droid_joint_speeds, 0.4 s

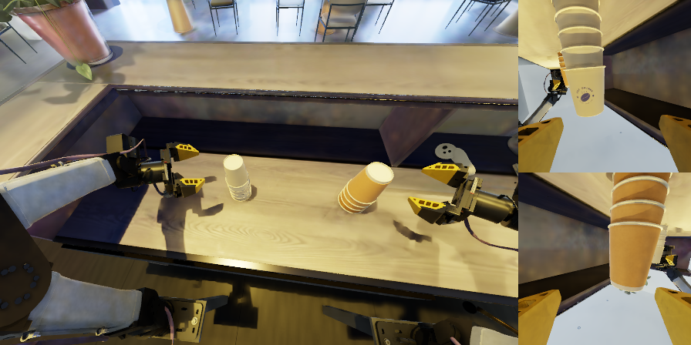R joints -31 89 52 -35 -72 102, 326 -325 163, 58 76 -30, -81 57 -11, 94. L joints 19 97 58 -31 74 -107, 356 264 160, 40 -88 -26, 91 40 6, 94. Camera 81 50 567, 54 7 -84, 8 -100 -4

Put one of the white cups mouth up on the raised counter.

[0.07, 0.13, -0.13, 0.24, -0.01, 0.13, 0.00, -0.03, 0.03, -0.02, 0.02, -0.03, 0.03, 0.00]
